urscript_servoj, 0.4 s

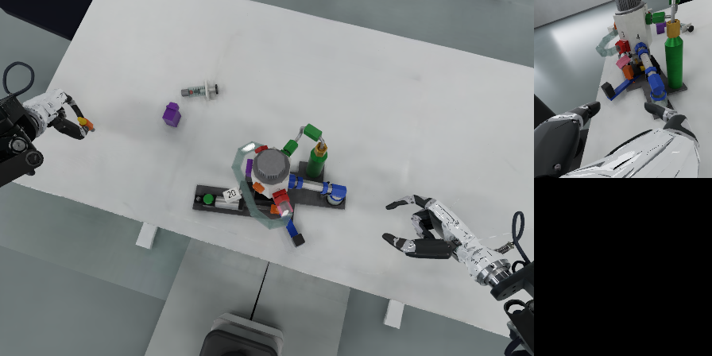R joints 65 -45 -23 69 -21 13 27, 407 -170 129, -19 92 -33, 95 9 -28, 49, tips -1 94 197, -1 171 206, -11 117 143, -31 122 144, -48 129 144. L joints -60 60 3 -86 48 13 44, 395 456 71, 21 -28 -94, 68 73 -6, 17, tips 26 107 197, 28 156 205, 31 119 145, 50 121 142, 66 128 140. Camera 241 -21 760, 25 12 -96, 36 -93 -2
servoj([1.1390, -0.7833, -0.3936, 1.2014, -0.3615, 0.2269, 0.4715]) # right
rq_move(124) # right
set_thumb([-0.001, 0.094, 0.197]) # right
set_index([-0.001, 0.171, 0.206]) # right
set_middle([-0.011, 0.117, 0.143]) # right
set_ring([-0.031, 0.122, 0.144]) # right
set_little([-0.048, 0.129, 0.144]) # right
servoj([-1.0410, 1.0506, 0.0510, -1.4974, 0.8452, 0.2320, 0.7684]) # left
rq_move(210) # left
set_thumb([0.026, 0.107, 0.197]) # left
set_index([0.028, 0.156, 0.205]) # left
set_middle([0.031, 0.119, 0.145]) # left
set_ring([0.050, 0.121, 0.142]) # left
set_little([0.066, 0.128, 0.140]) # left

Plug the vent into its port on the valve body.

rq_move(109) # right
set_thumb([-0.001, 0.095, 0.197]) # right
servoj([-1.0497, 1.1067, 0.0131, -1.5312, 0.7308, 0.1643, 0.7522]) # left
rq_move(255) # left
set_ring([0.049, 0.121, 0.142]) # left
